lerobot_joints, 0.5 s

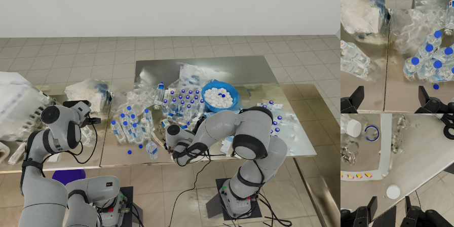R joints 28 9 27 -148 -8 156 101, 253 -17 66, 1 0 -100, -64 -77 0, 50. L joints 4 -63 6 -160 3 124 7, 349 439 393, 45 0 -89, 0 -100 0, 90. Camera -200 24 1236, 56 -3 -83, -8 -100 -1
{"right_j1.pos": 27.6, "right_j2.pos": 8.6, "right_j3.pos": 26.6, "right_j4.pos": -147.8, "right_j5.pos": -8.2, "right_j6.pos": 155.5, "right_j7.pos": 100.7, "right_grip.pos": 55, "left_j1.pos": 3.6, "left_j2.pos": -62.6, "left_j3.pos": 6.1, "left_j4.pos": -160.1, "left_j5.pos": 2.9, "left_j6.pos": 123.9, "left_j7.pos": 6.8, "left_grip.pos": 100}

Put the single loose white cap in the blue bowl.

{"right_j1.pos": 30.7, "right_j2.pos": 16.0, "right_j3.pos": 21.7, "right_j4.pos": -146.9, "right_j5.pos": -16.3, "right_j6.pos": 161.3, "right_j7.pos": 106.4, "right_grip.pos": 55, "left_j1.pos": 3.6, "left_j2.pos": -62.6, "left_j3.pos": 6.1, "left_j4.pos": -160.1, "left_j5.pos": 2.9, "left_j6.pos": 123.9, "left_j7.pos": 6.8, "left_grip.pos": 100}
